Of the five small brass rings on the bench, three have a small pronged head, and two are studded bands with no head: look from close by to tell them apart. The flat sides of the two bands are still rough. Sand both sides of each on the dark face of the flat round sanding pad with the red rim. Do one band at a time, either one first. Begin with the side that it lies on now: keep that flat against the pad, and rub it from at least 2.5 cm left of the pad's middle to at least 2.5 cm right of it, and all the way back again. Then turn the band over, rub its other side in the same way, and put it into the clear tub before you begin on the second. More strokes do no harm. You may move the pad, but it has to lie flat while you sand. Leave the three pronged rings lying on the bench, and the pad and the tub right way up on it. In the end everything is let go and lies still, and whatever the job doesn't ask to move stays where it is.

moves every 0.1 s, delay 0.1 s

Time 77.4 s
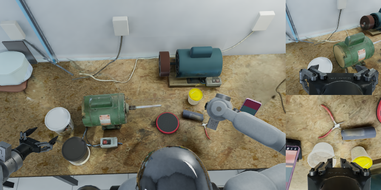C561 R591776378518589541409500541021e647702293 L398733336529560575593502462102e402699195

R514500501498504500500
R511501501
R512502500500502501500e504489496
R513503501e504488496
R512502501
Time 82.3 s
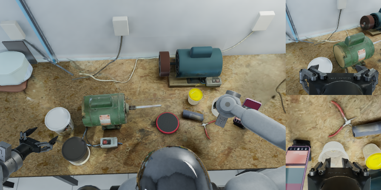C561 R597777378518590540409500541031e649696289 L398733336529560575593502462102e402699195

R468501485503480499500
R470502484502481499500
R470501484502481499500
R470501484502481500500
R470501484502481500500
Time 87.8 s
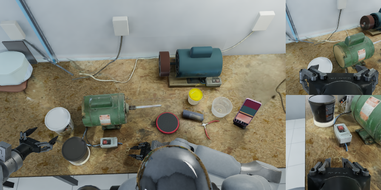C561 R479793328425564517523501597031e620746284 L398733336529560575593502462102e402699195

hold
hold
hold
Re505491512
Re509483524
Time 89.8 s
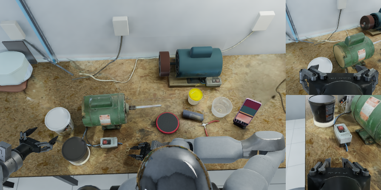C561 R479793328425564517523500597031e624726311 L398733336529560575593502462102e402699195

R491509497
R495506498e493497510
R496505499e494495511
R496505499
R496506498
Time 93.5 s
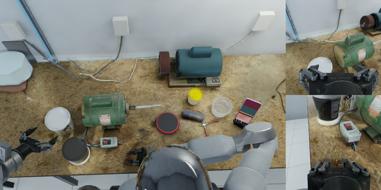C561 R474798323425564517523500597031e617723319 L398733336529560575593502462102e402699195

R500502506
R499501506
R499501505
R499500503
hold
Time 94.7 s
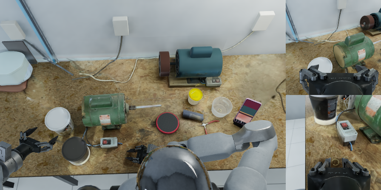C561 R474800326425564518523500597031e617722321 L398733336529560575593502462102e402699195

R503508498
R503506499
R502504498
R502503498
R502503498
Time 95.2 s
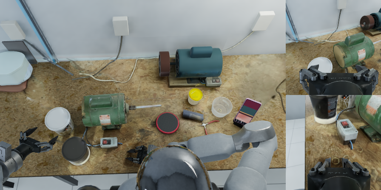C561 R475801326425563518523500597031e617723320 L398733336529560575593502462102e402699195

R502503498
R502503498
R502503498
R502503499
R502503499
R502503499
R502503499
R502503499
R502502499
R502502499
R502502499
R502502499
R501502499
R501502499
R502501499
R503500498
R503500498
R502500499
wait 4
R500500501501500500495
R500500501501500500495
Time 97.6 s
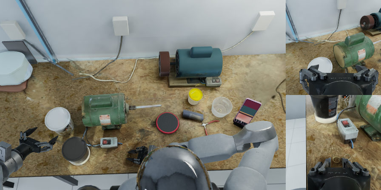C561 R476801325425564518523500597029e618722320 L398733336529560575593502462102e402699195

R500500500500500500495
R500500501500500500495
R500500501500500500495
R500500501500500500495
R500500501500500500495
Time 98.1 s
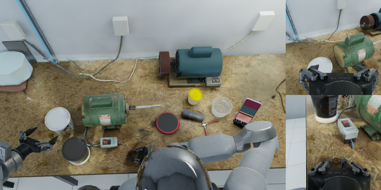C561 R476801325425564517523500597022e618722320 L398733336529560575593502462102e402699195

R500500501500500500495
R500500501500500500495
R500496500500500500495
R500492500500500500508
R504488506501501501500
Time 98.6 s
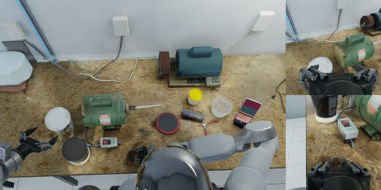C561 R476801325425564517522500597021e618722320 L398733336529560575593502462102e402699195

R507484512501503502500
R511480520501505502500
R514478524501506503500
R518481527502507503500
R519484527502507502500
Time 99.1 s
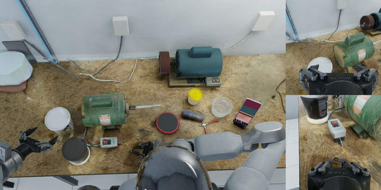C561 R484796332427564523530500595021e624717317 L398733336529560575593502462102e402699195

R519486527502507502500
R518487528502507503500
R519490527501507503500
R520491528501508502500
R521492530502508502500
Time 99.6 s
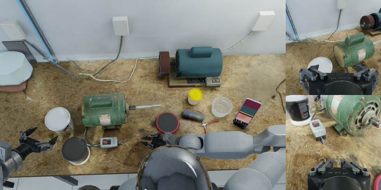C561 R495794345429563532542501591019e632712311 L398733336529560575593502462102e402699195

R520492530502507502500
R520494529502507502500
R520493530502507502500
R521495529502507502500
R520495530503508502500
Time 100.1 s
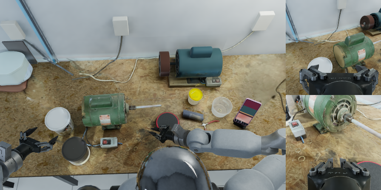C561 R507794358433562541553500585019e637709306 L398733336529560575593502462102e402699195

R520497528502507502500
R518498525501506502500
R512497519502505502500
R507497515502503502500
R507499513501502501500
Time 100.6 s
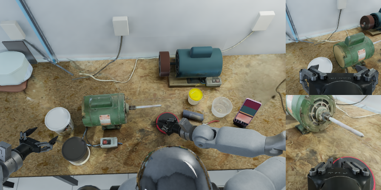C561 R517795369437560549562500579019e640708304 L398733336529560575593502462102e402699195

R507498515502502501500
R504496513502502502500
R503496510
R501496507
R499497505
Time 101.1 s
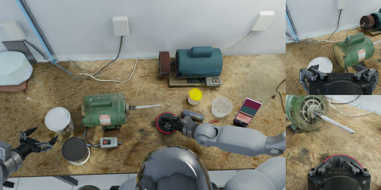C561 R521797374439560551564500577019e640708303 L398733336529560575593502462102e402699195

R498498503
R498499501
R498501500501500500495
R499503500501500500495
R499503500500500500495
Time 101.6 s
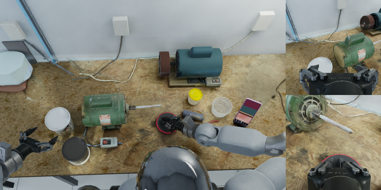C561 R521797374438559552564500577017e640708303 L398733336529560575593502462102e402699195

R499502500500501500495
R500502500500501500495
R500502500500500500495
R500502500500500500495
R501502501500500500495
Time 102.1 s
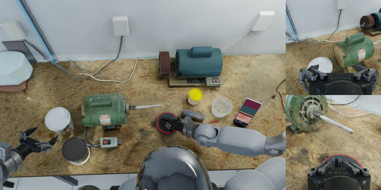C561 R521797374438558552564500577008e640708303 L398733336529560575593502462102e402699195

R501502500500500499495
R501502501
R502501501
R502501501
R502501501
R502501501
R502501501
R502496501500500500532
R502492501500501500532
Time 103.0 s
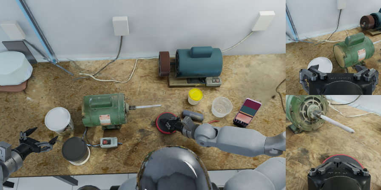C561 R521797374438559552564500577007e640708303 L398733336529560575593502462102e402699195

R496489495500500500525
R489487489501499500508
R482484481501498501500
R476482474500497501500
R475485471500496501500
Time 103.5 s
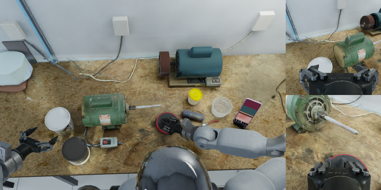C561 R519795369440561552564499577032e640708302 L398733336529560575593502462102e402699195

R474486470500496501500
R474489469500496501500
R473489469500496502500
R475491469500497501500
R475491468500496501500
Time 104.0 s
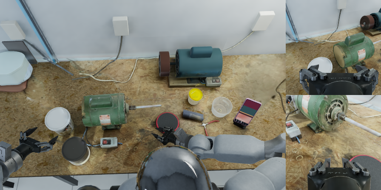C561 R510792354439562548561499579032e639710303 L398733336529560575593502462102e402699195

R473492468499496501500
R474493470499497501500
R480492481500497502500
R482494484500497502500
R482496486
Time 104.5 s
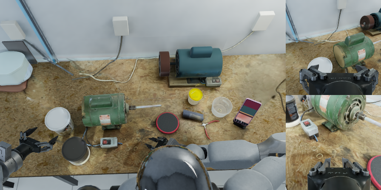C561 R501792341437564545557499582032e635716306 L398733336529560575593502462102e402699195

R479496483
R485495489
R487495493500498501500
R487496495
R486495495
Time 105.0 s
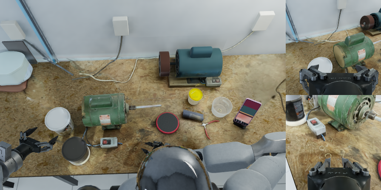C561 R496793336437565543556499583032e631719308 L398733336529560575593502462102e402699195

R489496495
R490497496
R491497497
R491496498
R491496498501499502500
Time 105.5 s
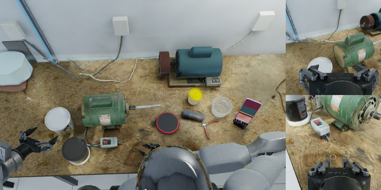C561 R493794333437565543556500583032e628722309 L398733336529560575593502462102e402699195

R491496498
R493495499
R494493500
R495493501
R495493501
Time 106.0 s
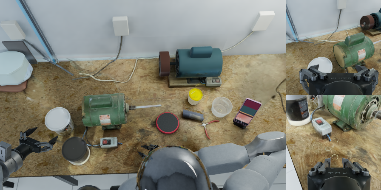C561 R491795332437565542555499583032e627723309 L398733336529560575593502462102e402699195

R495493501
R495493501
R496494501
R498496501
R499497501
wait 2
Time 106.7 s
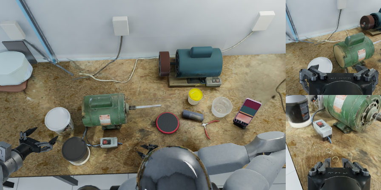C561 R490794332436564543555500583032e627724310 L398733336529560575593502462102e402699195

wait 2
R495506503
R491511506
R491514506
R493512505
R494510504
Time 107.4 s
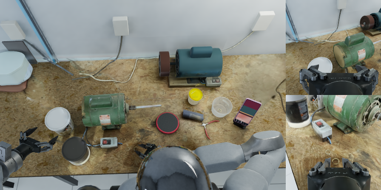C561 R487797334435563543555500584032e624726311 L398733336529560575593502462102e402699195

R495507503
R498507500
R501507499
R502508498
R503508497
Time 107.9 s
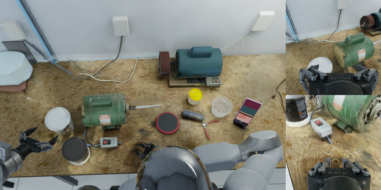C561 R486799336435563543555500583032e622727312 L398733336529560575593502462102e402699195

R503508497
R502506498
R502505499
R501503499
R502503498
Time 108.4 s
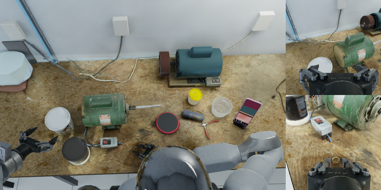C561 R486801335435563543555500583032e622728311 L398733336529560575593502462102e402699195

R502503498
R502503498
R501503498
R501503499
R501503499
R501503499
R501503499
R501503499
R501503499
R501503499
R501503499
R501503499
R500501499499499499495
R499500500499499499495
R499500500499500499495
R499500500500500500495
R499500499500500500495
R500500499500500500495
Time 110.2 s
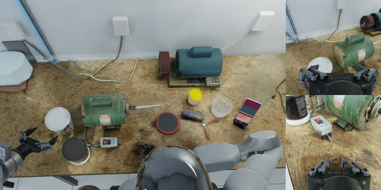C561 R486801335435563543555500584024e622727312 L398733336529560575593502462102e402699195

R500500500500500500495
R500500500500500500495
R500500500500500500495
R500500500500500500495
R500499500500500500495
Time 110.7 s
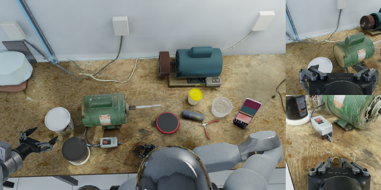C561 R486801335435563543555500584021e622728312 L398733336529560575593502462102e402699195

R500497500500500500508
R500494500
R500492501
R499492503
R498493504
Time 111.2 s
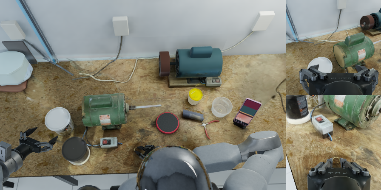C561 R487801334436565542555500584021e622727312 L398733336529560575593502462102e402699195

R498493504
R498493504
R498494504
R498496503
R499497502
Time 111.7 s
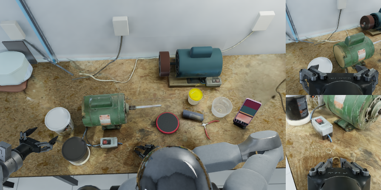C561 R486800335436564542555500584021e622727312 L398733336529560575593502462102e402699195

R499498502
hold
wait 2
R504498504
R508497509
R514495516500501500500
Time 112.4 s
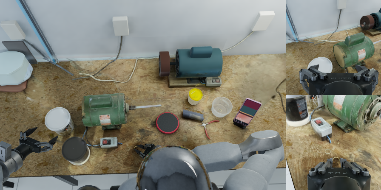C561 R487799336435564542555500584021e623726312 L398733336529560575593502462102e402699195

R517495519500502501500
R518495521501503501500
R519496520
R519496521500502500500
R520496522501503500500
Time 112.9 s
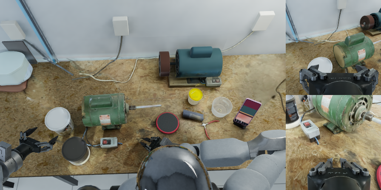C561 R495796345436562544557500582021e630720310 L398733336529560575593502462102e402699195

R519497521
R519498521500502501500
R520498523
R521499522501503500500
R520498522501503500500
